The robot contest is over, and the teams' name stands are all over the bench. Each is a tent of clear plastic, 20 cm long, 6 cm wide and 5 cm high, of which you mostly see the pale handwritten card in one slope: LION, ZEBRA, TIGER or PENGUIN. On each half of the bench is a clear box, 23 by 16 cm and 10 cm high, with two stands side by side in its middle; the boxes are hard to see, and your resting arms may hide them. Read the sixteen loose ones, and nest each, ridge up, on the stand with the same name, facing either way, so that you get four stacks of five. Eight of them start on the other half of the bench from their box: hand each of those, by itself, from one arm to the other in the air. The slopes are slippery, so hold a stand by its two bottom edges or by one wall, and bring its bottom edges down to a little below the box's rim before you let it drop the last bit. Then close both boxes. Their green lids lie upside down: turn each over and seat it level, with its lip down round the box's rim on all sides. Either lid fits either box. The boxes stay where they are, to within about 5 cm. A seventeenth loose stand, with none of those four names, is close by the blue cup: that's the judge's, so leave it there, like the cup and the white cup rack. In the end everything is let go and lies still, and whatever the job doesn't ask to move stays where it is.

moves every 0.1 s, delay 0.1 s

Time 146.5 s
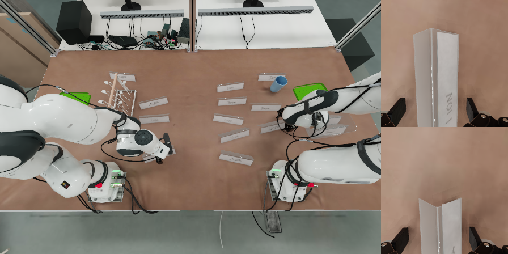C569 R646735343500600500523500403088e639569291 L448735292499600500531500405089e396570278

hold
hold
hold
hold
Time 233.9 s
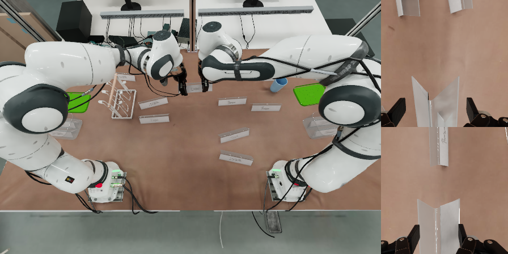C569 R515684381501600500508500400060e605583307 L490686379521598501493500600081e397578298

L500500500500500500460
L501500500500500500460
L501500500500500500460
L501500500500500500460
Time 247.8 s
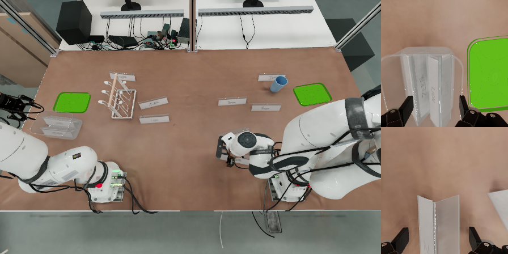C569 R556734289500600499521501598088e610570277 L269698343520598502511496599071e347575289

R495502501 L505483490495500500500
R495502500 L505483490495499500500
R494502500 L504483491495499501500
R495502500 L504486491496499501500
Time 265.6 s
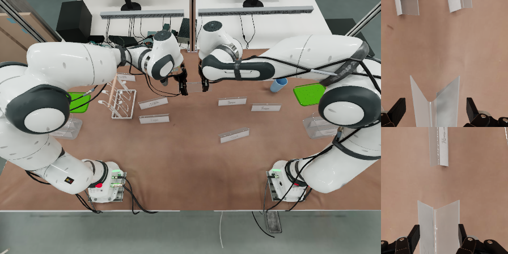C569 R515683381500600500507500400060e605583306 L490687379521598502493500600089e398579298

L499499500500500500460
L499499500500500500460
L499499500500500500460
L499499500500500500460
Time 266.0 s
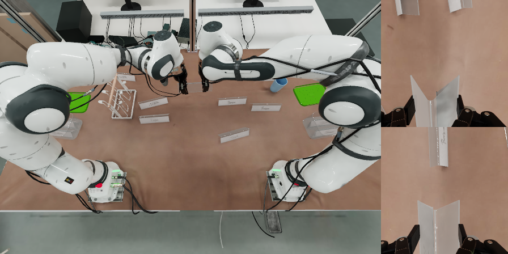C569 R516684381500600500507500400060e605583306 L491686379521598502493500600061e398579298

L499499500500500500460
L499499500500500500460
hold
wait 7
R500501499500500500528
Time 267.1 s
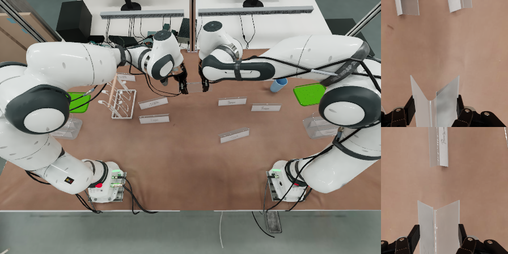C569 R515683381500600500507500400060e605583306 L491686379521598502493500600061e398579298

R500501499500500500528
R500501500500500500528
R500501500500500501524
R499499501501500501512
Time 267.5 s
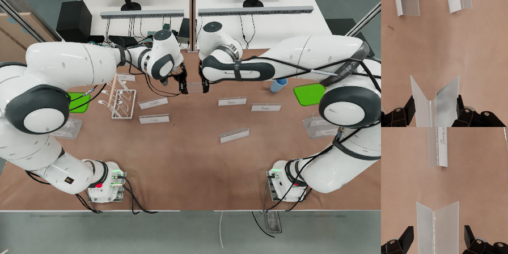C569 R516684380501600500507500400082e605583306 L490686379521598502492500600061e398579298

R499498502
R500498501
hold
hold
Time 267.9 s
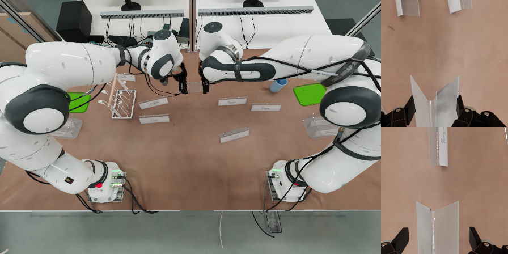C569 R516684381500600500507500400088e605583306 L490686379521598502492500600061e398578298

hold
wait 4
R507491501
R514481501
R524476502 L486501499
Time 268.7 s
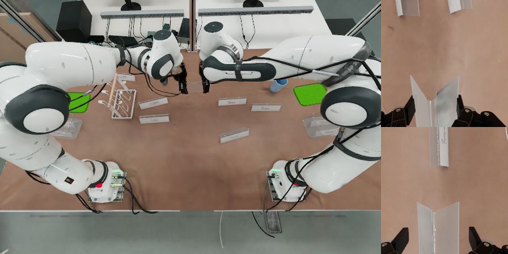C569 R516683381500600501507501400088e606582305 L490686379521598502492500600061e398578298

R533474500 L471501498
R537476497 L458500497
R539490496497499500500 L452492497
R539504496497498500500 L451484496
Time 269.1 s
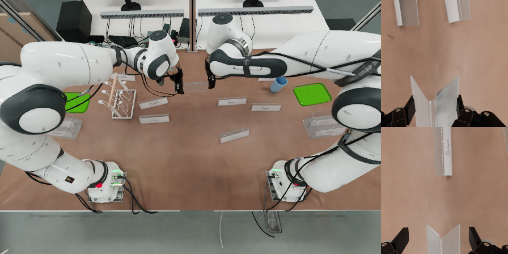C569 R524676384500600503506503400088e610578301 L483687380519598501492500600061e395577297

R538514496497498500500 L454479496500501498490
R534522498497498501500 L457473496500502498490
R530525499498498502500 L460469496500503498490
R528526499498498502500 L463467497499503498490
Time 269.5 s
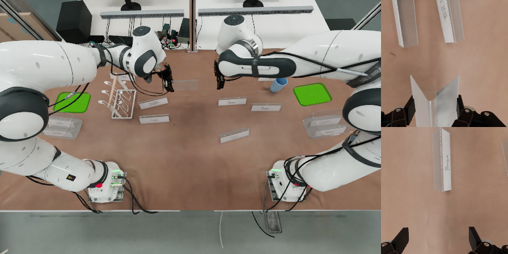C569 R536680384502600502506502400088e614575299 L468682381519598502493499600061e389572290

R527526499498498502500 L463468497499503498490
R527525499498498502500 L462470498499503498490
R527524499 L461472498499503498490
R527523500 L459477498499503498490
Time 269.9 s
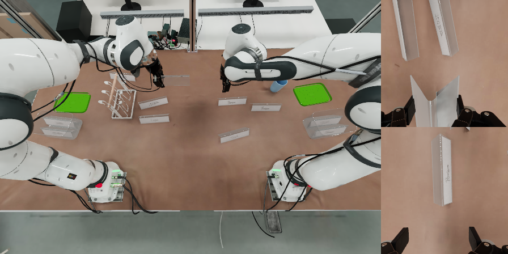C569 R545689385502600501506501400088e616575299 L456674382519598502495499600061e385569284

R527523500 L458481497499503498490
R526523500 L458484496499503497490
R526523500 L457488495498503497490
R526524500 L456491495499503497490
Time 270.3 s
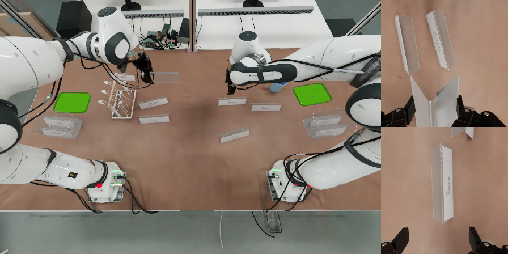C569 R555697387502600501507501400088e617575300 L442669383518598502497499600061e381567279

R525524501 L457493495499503497490
R522522501 L457494494499503497490
R519520502 L457495493499503497490
R516519502 L458495493499502496490
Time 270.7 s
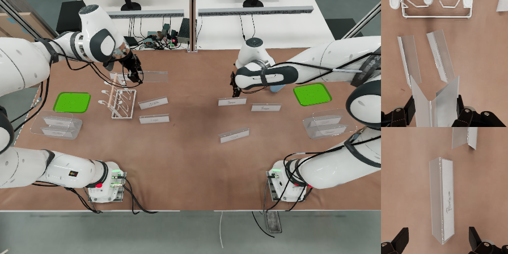C569 R564704387502600501507501400088e619575301 L427668384518598501499499600061e378566275

R511517503 L458494493499502496490
R507515503 L458494492500503496490
R504514503 L459494492500503496490
R500511503 L459494491500503496490
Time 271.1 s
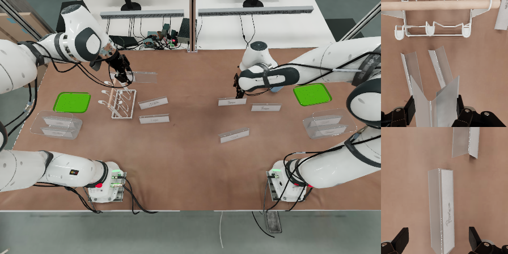C569 R570708387502600501507501400088e620575301 L412668383518598500501500600061e375566271

R497509503 L459494490500503497490
R494507503 L459494491500503497490
R493506504 L459495490500503497490
R494506504 L458495490500503497490
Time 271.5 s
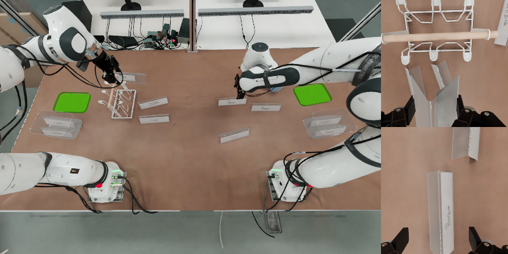C569 R571709387501600501507501400088e620575302 L398668381518598499502500600061e373565268

R495504504 L457495490500503498490
R495502505 L456495489501503498490
R496500504 L456495488501504498490
R496499502 L456495488501504499490
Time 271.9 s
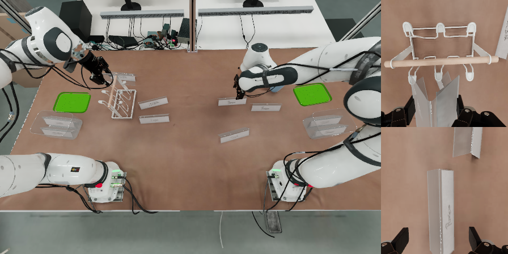C569 R570711388500600500508500400088e620576303 L384668379520598499504501600061e371565266

R498499500 L455495487500504500490
R500499499 L454495487500504500490
R501499498 L454495486500504500490
R502499498 L453495486501504500490
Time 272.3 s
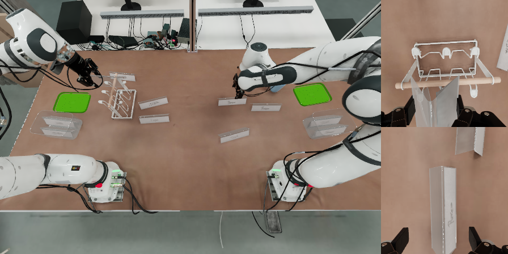C569 R569711389499600501508501400088e620576304 L370668376521598498506501600061e369565263

R502499498 L453495486501504501490
R501499498 L454495486501504501490
R501499498 L455495485501504501490
R500498499 L455495485500504500490
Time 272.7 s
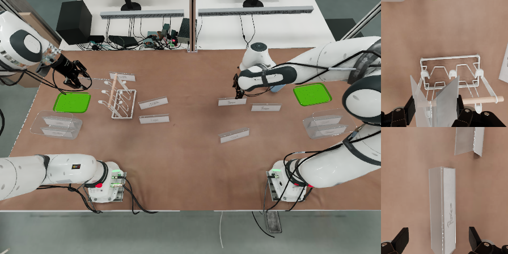C569 R569711388500600500508500400088e620576304 L356668373521598498508500600061e368565262

R500498499 L455495485500504500490
L454495485500503500490
L453494486500503501490
L453493486
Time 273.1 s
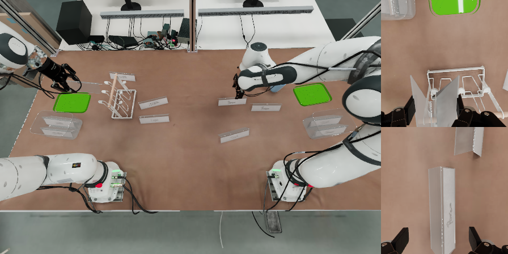C569 R569711388500600500508500400088e620576304 L342669368521598498509500600061e367565261

L453492486
L453492486
L453493487
L453494486
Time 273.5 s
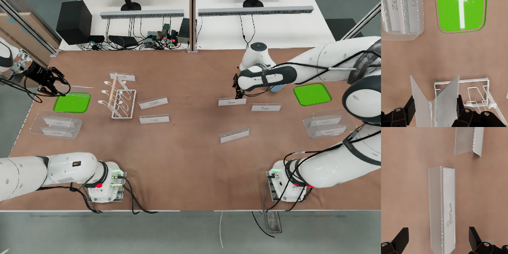C569 R569711388500600500508500400088e620576304 L329668362521598498509500600061e365565260

L452495486
L451496486
L451497486
L450497485
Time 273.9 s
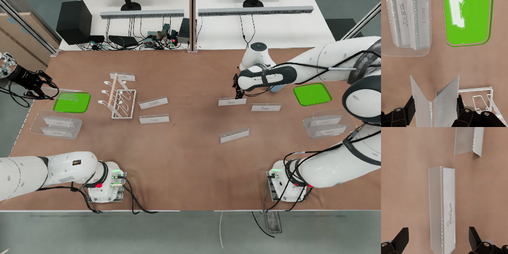C569 R569711388500600500508500400088e620576304 L316667356521598499509499600061e364565260

L450498485498502501490
L450500484498502501490
L450502483498503501490
L451504482498503501490
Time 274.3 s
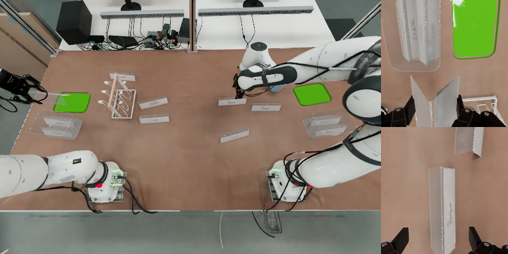C569 R569710388500600500508500400088e620576304 L303667350521598500509498600061e362566262

L453510482498503501490
L455515482498502501490
L456519483498502501490
L458524486
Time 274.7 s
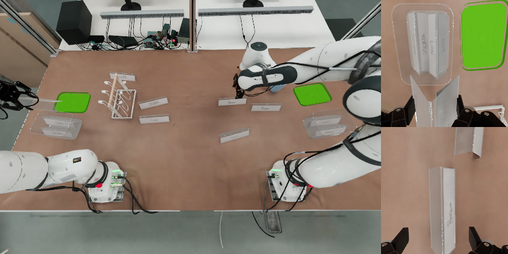C569 R569710388500600500508500400088e620576304 L291671342521598499510499600061e360566265

L460529488
L462532490
L464534491
L465535492
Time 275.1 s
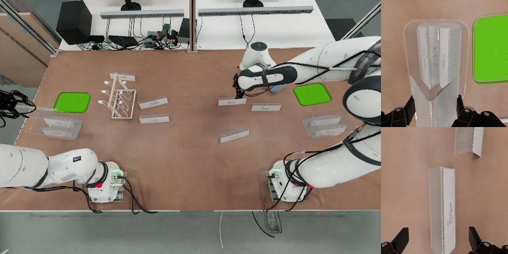C569 R569710388500600500508500400088e620576304 L282679335520598497511501599061e357567270

L466536492
L469539494
L472541496
L475543498
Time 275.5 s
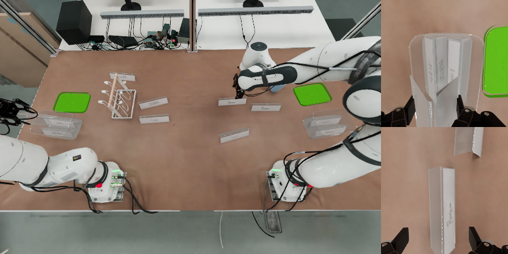C569 R569710388500600500508500400088e620576304 L274691330521598497511501599061e353569278

L480543500
L485541503
L489536505
L491530506
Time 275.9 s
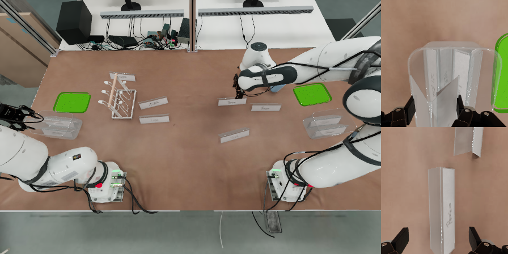C569 R569711388500600500508500400088e620576304 L270703328521598496511501599061e348573286

L493524507
L494517507
L494514507
L494512506
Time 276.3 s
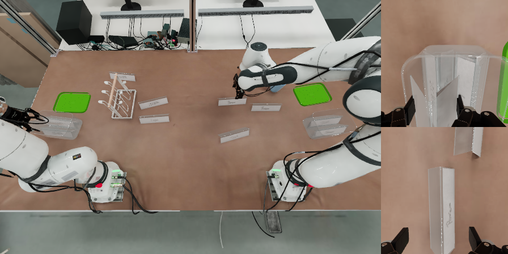C569 R569710388500600500508500400088e620576304 L270710327521598495511502599061e346576291

L494512506
L495512505
L495513505
L495513505
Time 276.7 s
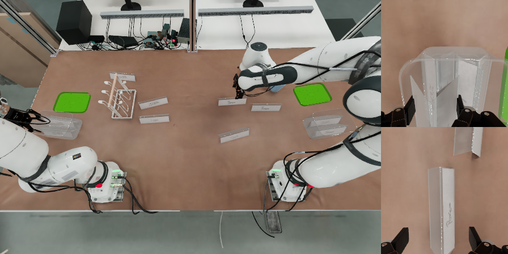C569 R569710388500600500508500400088e620576303 L269713327521598496511502599061e345577292

L495511506
L495508506
L496505507
L495503507
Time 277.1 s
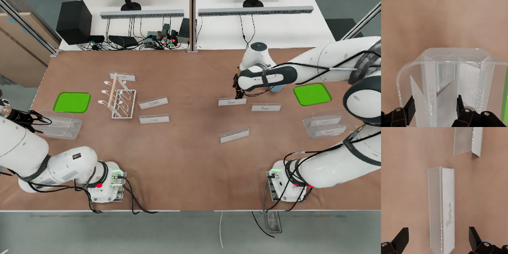C569 R569710388500600500508500400088e620576303 L269715327521598496511502599061e344577293

L495503507
L496503505
L497502503
L498501502
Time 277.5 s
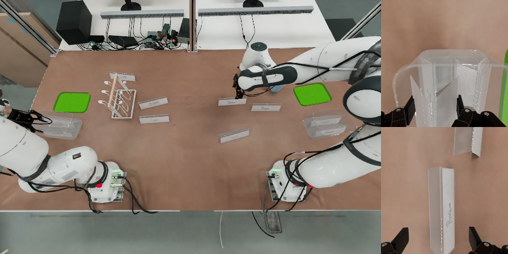C569 R569710388500600500508500400088e620576303 L269715328520598498511500599061e344578294

L498500502
L498499502
L498499501
hold
hold
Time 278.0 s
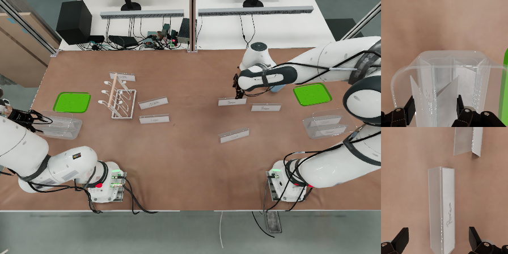C569 R569710388500600500508500400088e620576303 L268716328520598498511500599061e344578294

hold
hold
hold
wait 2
L501500500500500499514
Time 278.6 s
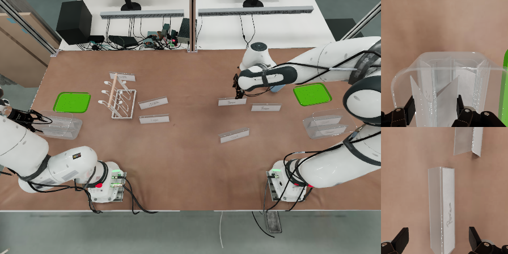C569 R569710388500600500508500400088e620576303 L268716328520598498511500599061e344578294

L501500500500500499510
L501500500499500499510
L502499500499500499505
hold
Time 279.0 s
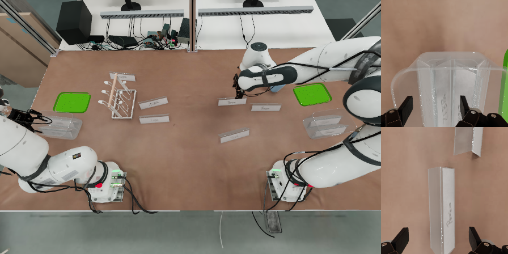C569 R569710388500600500508500400088e620576303 L268716328520598498511500599072e344578294

hold
hold
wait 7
L503480501500503501500
L507459503500505501500
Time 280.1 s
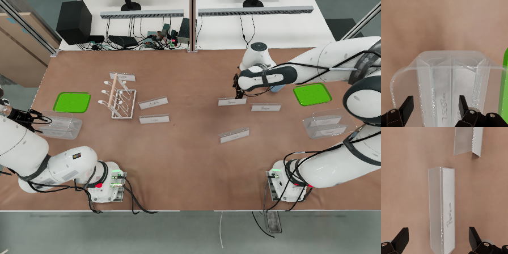C569 R569710388500600500508500400088e620576303 L268715329521598498512500599070e344578294

L519444509500513502500
L531434514501519502500
L540432516502524502500
L545435515503526502500
